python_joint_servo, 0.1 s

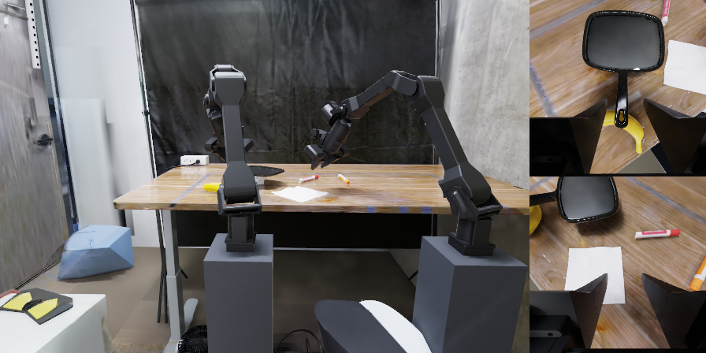R joints 28 122 97 -32 -9 -12, 463 23 95, 41 39 -83, 68 -74 -1, 49. L joints 17 116 96 -53 21 46, 453 326 111, 37 -26 -89, -53 -85 2, 54. Camera -634 166 301, 97 5 -22, 5 -100 -1
right.servo_j([0.485, 2.126, 1.686, -0.551, -0.152, -0.212])
right.gripper.move(0.049)
left.servo_j([0.301, 2.032, 1.680, -0.918, 0.363, 0.795])
left.gripper.move(0.054)

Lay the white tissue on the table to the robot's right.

right.servo_j([0.488, 2.140, 1.692, -0.542, -0.150, -0.212])
right.gripper.move(0.050)
left.servo_j([0.297, 2.036, 1.674, -0.903, 0.361, 0.789])
